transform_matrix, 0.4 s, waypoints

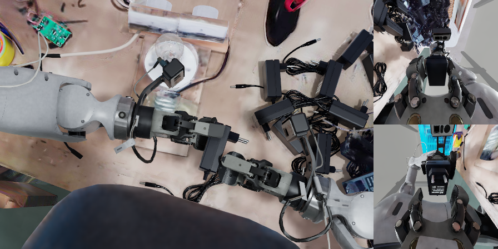R 276 -39 218, 6 100 0, 0 0 -100, 72. L 320 -11 216, 17 -98 -2, 0 -2 100, 53. Camera 191 1 1007, 16 5 -99, 32 -95 0
right matrix: 0.998 0.000 0.057 0.276 -0.057 -0.005 0.998 -0.039 0.001 -1.000 -0.005 0.218; gripper: 0.072
left matrix: 0.985 0.005 0.173 0.320 0.173 -0.018 -0.985 -0.011 -0.002 1.000 -0.019 0.216; gripper: 0.053

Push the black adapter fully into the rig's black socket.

right matrix: 0.998 0.000 0.056 0.276 -0.056 -0.005 0.998 -0.039 0.001 -1.000 -0.005 0.218
left matrix: 0.985 0.006 0.175 0.320 0.175 -0.013 -0.984 -0.022 -0.004 1.000 -0.014 0.216; gripper: 0.012
